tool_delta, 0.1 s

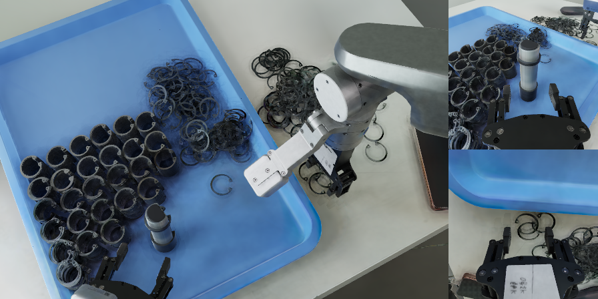R 148 767 335, 0 100 0, -52 0 85, 46. L -107 719 186, 31 25 92, 95 0 -32, 53. Camera 801, 0 90 44, 100 0 0

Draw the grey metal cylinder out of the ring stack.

R500501500500500500499 L500500506499501501499
